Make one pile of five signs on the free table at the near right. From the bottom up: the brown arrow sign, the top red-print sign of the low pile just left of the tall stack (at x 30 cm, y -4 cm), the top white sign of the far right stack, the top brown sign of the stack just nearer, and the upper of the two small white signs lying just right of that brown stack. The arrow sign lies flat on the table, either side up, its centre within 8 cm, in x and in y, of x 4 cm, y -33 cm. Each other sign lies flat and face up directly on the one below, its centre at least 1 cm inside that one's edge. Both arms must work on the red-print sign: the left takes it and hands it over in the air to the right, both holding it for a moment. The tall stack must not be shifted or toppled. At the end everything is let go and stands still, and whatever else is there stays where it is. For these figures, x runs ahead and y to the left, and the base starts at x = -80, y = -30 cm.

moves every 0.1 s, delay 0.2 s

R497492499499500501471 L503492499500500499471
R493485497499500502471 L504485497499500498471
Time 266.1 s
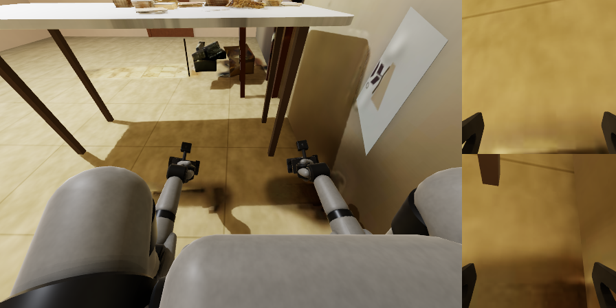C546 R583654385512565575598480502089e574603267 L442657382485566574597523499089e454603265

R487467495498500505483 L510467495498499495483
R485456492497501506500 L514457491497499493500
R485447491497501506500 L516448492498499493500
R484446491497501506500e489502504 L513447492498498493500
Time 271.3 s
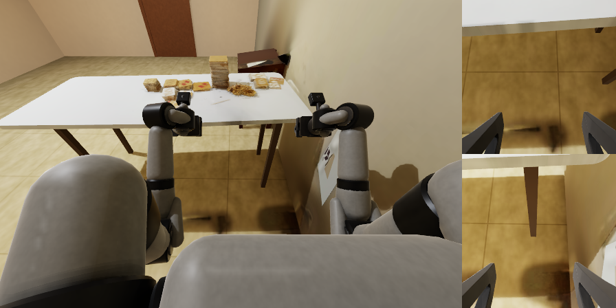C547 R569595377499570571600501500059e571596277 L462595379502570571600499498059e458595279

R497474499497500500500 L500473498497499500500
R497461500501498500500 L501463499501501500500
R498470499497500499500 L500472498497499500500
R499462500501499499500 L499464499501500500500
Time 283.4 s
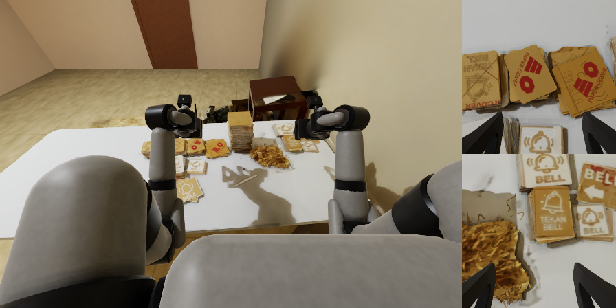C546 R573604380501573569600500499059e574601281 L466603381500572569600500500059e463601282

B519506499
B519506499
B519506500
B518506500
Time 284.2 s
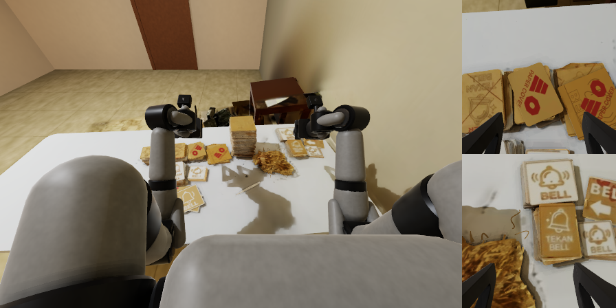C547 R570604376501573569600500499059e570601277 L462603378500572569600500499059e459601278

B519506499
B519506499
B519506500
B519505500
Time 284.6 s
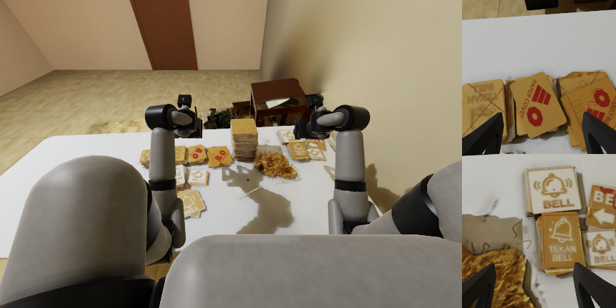C548 R564604371501573569600500498059e564601272 L456604373500572569600500499059e452601274

B518505499
B518505499
B518506500
B519506500
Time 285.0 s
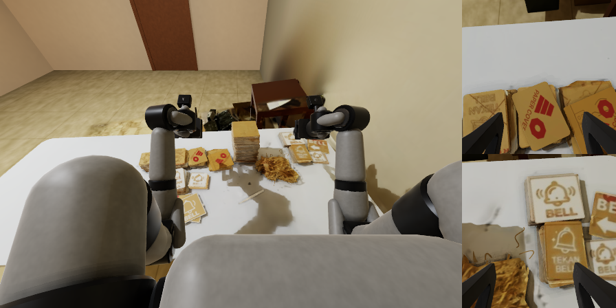C546 R569601377500573569600500499059e571598278 L461600378500572569600500500059e459598278

B519506499
B519506499
B519506500
B519505500
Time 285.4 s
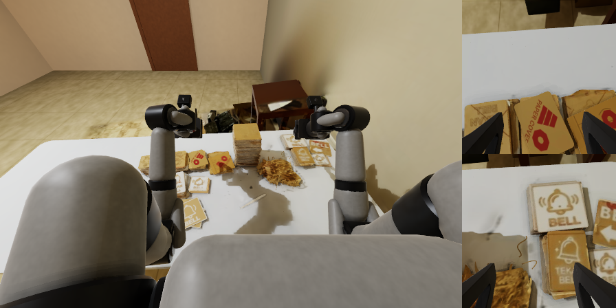C547 R570597377500573569600500500059e571594278 L462596377499572569600500500059e460594278

B519505499
B519505499
B518506500
B514505500
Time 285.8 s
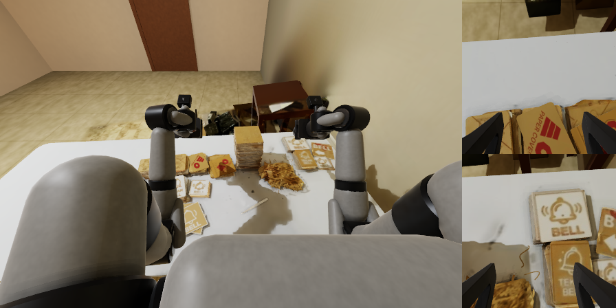C546 R567606381500573569600500500059e569603281 L459605381499572569600500500059e458603281

B509503500
hold
hold
hold
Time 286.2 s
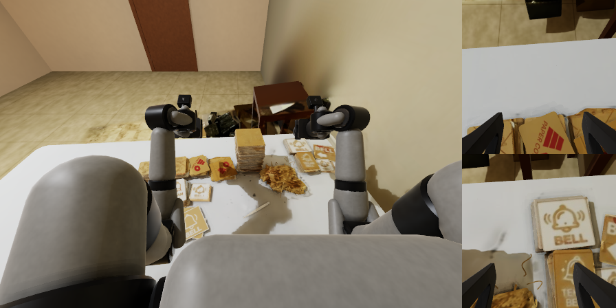C546 R570601377500573569600500500059e572598278 L462601378500572569600500500059e460598278

hold
B506502500
B510504500
B515505500
B513505500
B509503499
hold
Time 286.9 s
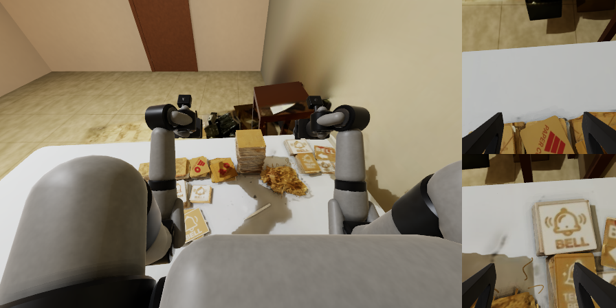C546 R570601378500573569600500500059e572598278 L462601379500572569600500500059e460598279

hold
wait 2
R501499501e500499501
R505500504501502499500e501499500
R510501509503503499500e502499500
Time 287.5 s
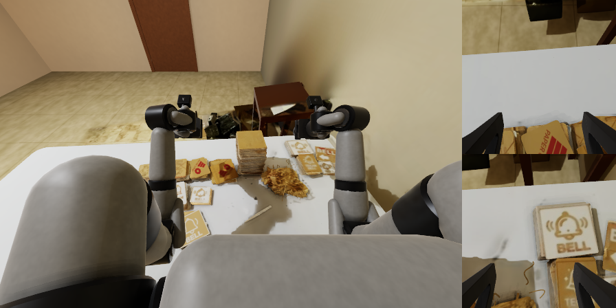C546 R569601375501573569600500499059e570598275 L461600376500572569600500500059e459598276

R516503513504504498500e504499499
R521504516505505496500e505499498
R527504518507505494500e506499497
R531503519508505493500e507499496
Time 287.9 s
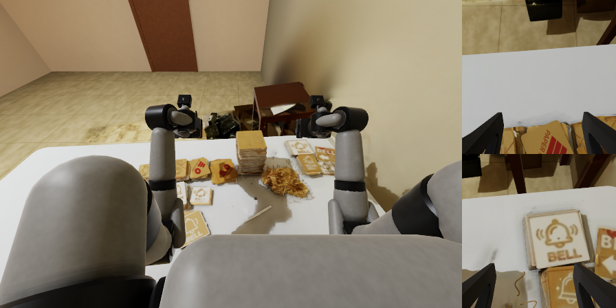C546 R575602379507569572600497493059e571598275 L461600376500572569600500500059e459598276

R534502520509504491500e508499496
R537502520509502488500e508499496
R538500519509500485500e509499495
R537498518508498483500e509498496
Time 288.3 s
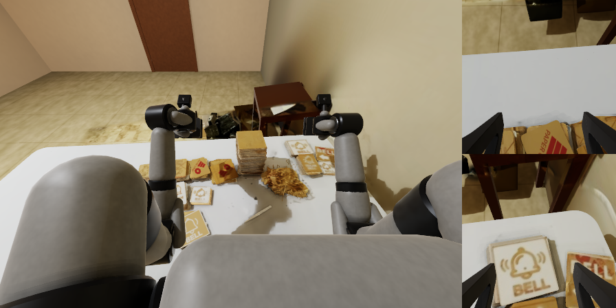C546 R586602387518559579598487487059e573598274 L461600376500572569600500500059e459598276

R535498516507496480500e510498496
R531498515505493478500e510498495
R525501513502490477500e510498495
R519503512499487476500e509498495
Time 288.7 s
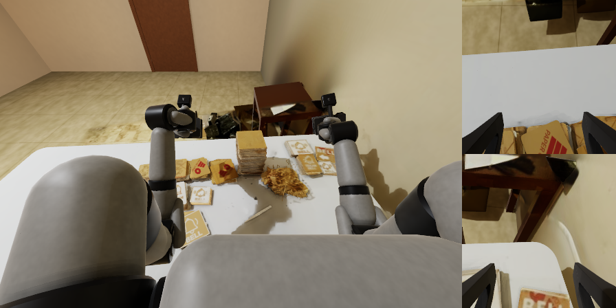C546 R601600395528541587591460489059e576598273 L461600376500572569600500500059e459598276

R515507510496486474500e509498495
R510514507493485474500e510498495
R506521504490484475500e510498495
R504526501487483476500e509498495
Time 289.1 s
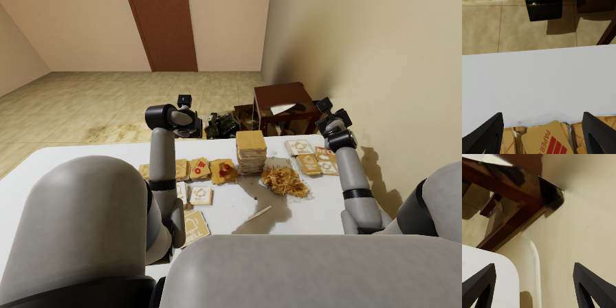C546 R605602400524534591572431507059e579597271 L461600376500572569600500500059e459598276

R504531497485484477500e508498495
R506533494484486478500e508498496
R506535491484488481500e507498496
R507533489484489483500e507498497
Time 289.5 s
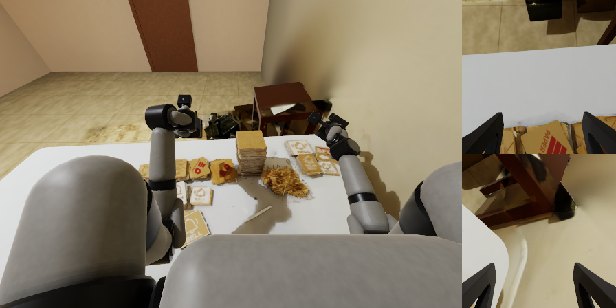C546 R605614400516545588541416535059e582596270 L461600376500572569600500500059e459598276

R508530488485491485500e506498497
R509525489487493488500e505498498
R508519491491495491500e504498499
R507512494494498495500e503498499
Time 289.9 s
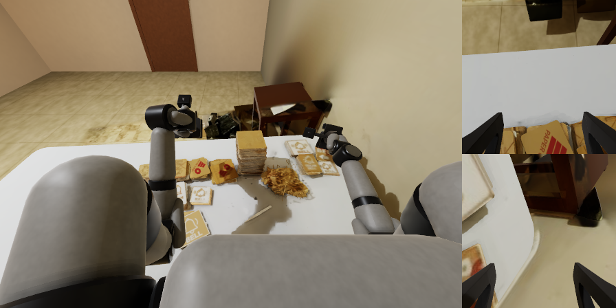C546 R606625397515558580518419555059e584596269 L461600376500572569600500500059e459598276

R506505496497499497500e502499499
R503501498
R504500498
R504500498
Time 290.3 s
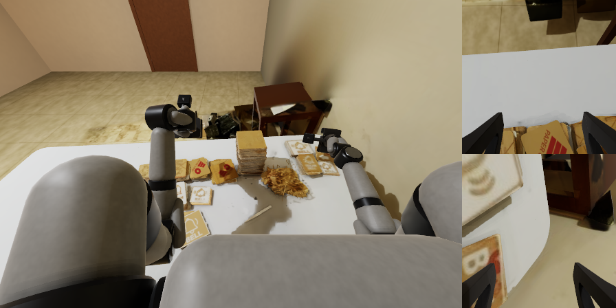C546 R607628395516560578513420559059e584596268 L461600376500572569600500500059e459598276

R504500498
R503500499
hold
hold
